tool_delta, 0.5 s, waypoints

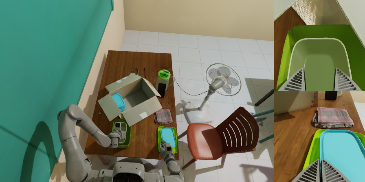R 231 1382 435, -7 62 78, 100 -1 10, 1. L -124 1338 510, 4 87 50, 100 -1 -7, 61. Camera 1420, 1 82 57, 100 -1 0

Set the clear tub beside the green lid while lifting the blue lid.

R537499471500500500499 L522500428498501498510
